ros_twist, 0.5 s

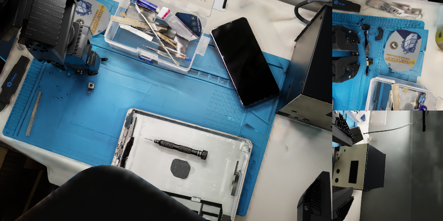R 268 -226 211, 95 14 -27, 15 -99 2, 82. L 329 247 21, -1 1 -100, 13 -99 -1, 11. Camera 154 16 838, 17 6 -98, 31 -95 0

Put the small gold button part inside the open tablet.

right_twist: {linear: {x: 0.000, y: 0.000, z: 0.000}, angular: {x: 0.00, y: 0.00, z: 0.00}}
right_gripper: {position: 0.082}
left_twist: {linear: {x: -0.047, y: -0.075, z: 0.048}, angular: {x: 0.00, y: 0.01, z: -0.05}}
left_gripper: {position: 0.008}
